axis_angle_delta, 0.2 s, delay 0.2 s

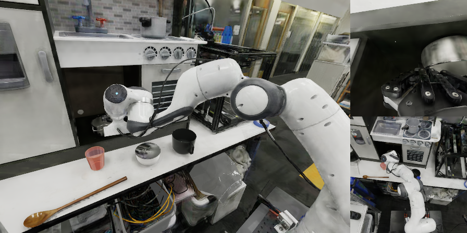R 838 272 126, 67 -21 -71, 30 96 0, 6. Camera 91 537 585, 66 -58 -48, -63 -77 8

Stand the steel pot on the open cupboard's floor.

position: 0.8 0.2 0.1; rotation: -0.99 -0.12 -0.02 1.9; gripper: 0.0
